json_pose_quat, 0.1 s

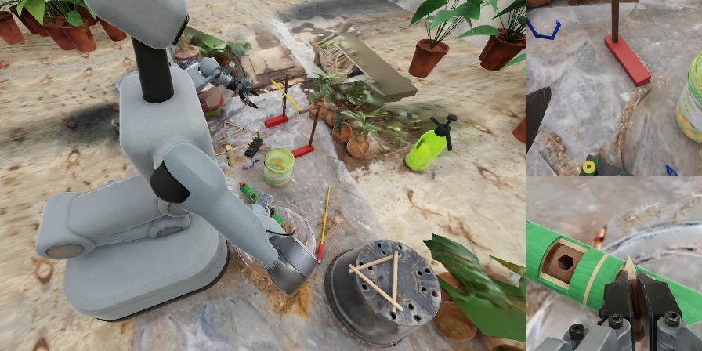R 297 -31 81, 41 44 -80, 73 -68 0, 7. L 415 442 376, 72 -33 -61, -41 -91 1, 101. Camera 61 -565 1149, 21 56 -80, 94 -35 0
{"right": {"position": [0.297, -0.031, 0.081], "rotation": [0.127, -0.870, -0.378, -0.289], "gripper": 0.007}, "left": {"position": [0.415, 0.442, 0.376], "rotation": [0.096, 0.878, -0.184, 0.431], "gripper": 0.101}}

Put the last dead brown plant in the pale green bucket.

{"right": {"position": [0.300, -0.029, 0.106], "gripper": 0.000}}
